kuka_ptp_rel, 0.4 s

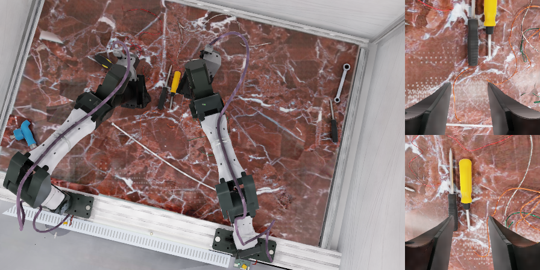R joints 30 124 105 -35 -2 37, 454 -12 116, 49 32 -81, 0 -93 -37, 38. L joints -22 101 73 -27 7 -29, 385 119 117, 49 -32 -81, 0 -93 37, 38. Camera 194 -120 1401, 9 2 -100, 23 -97 0

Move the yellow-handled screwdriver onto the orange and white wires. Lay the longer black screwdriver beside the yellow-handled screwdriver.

R: PTP_REL {A1 -0.07, A2 0.03, A3 0.11, A4 -0.12, A5 -0.04, A6 -0.05}
R: GRIP(38.0)
L: GRIP(38.4)
